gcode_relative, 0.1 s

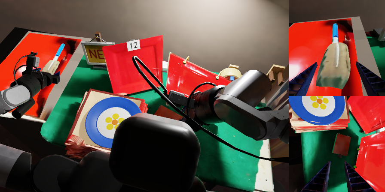R 300 -75 205, 25 43 -87, 97 -9 24, 34. L 472 554 64, 90 11 -43, 9 -99 -8, 92. Camera -76 -40 843, 55 13 -83, 24 -97 0

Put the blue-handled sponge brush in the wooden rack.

T1 G91 G1 X0.0 Y0.0 Z0.0 A0.0 B0.0 C0.0 S33.9
T2 G91 G1 X0.1 Y0.1 Z0.4 A0.0 B0.0 C0.0 S50.7
